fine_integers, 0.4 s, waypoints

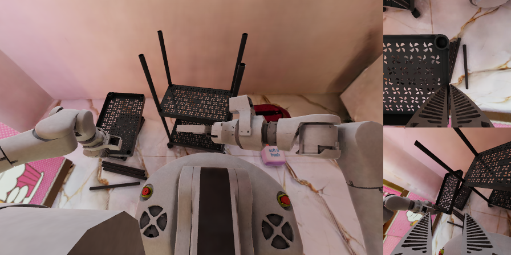R 322 88 518, 31 84 -45, 39 -55 -74, 74. L 311 487 309, 12 28 -95, -99 -2 -13, 3. Base. Head 5 56. Camera 39 32 950, 56 9 -83, 7 -100 -6
32176,8769,51759,-20771,-2479,-5851,7395,31087,48739,30865,-20567,19734,1549,314,0,0,0,957,9698

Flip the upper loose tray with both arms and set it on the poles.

30411,19673,51759,-18829,-2918,-3098,7452,22248,46116,41865,-23196,17484,69,0,-12,-7,0,957,9646
